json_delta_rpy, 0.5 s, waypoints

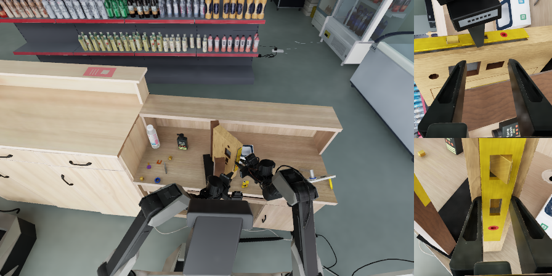R 477 -147 206, 77 58 -27, 60 -80 0, 23. L 375 -98 231, 74 -59 -32, -30 13 -95, 37. Camera -59 5 1013, 65 1 -76, 1 -100 0

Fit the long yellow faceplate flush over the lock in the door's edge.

{"right": {"rotation": {"roll": 0.0, "pitch": -0.1, "yaw": 0.0}, "grip": 0.17}, "left": {"position": {"x": 0.0, "y": 0.1, "z": -0.1}}}
